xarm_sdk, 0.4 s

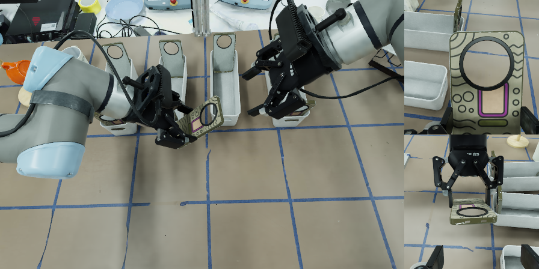R 488 -94 305, -1 69 -72, 100 4 2, 87. L 470 30 213, 5 -67 -74, -99 -12 4, 76. Camera 224 -14 693, 42 4 -91, -2 -100 -5
right.set_servo_cartesian([488.2, -93.7, 305.2, 178.1, -43.9, 93.5])
right.set_gripper_position(840)
left.set_servo_cartesian([470.1, 30.3, 213.4, 176.8, -42.0, -81.3])
left.set_gripper_position(740)

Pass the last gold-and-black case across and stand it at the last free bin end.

right.set_servo_cartesian([479.6, -94.2, 305.9, 179.5, -44.9, 90.5])
right.set_gripper_position(850)
left.set_servo_cartesian([477.9, -5.8, 224.1, 179.8, -45.0, -89.6])
left.set_gripper_position(353)
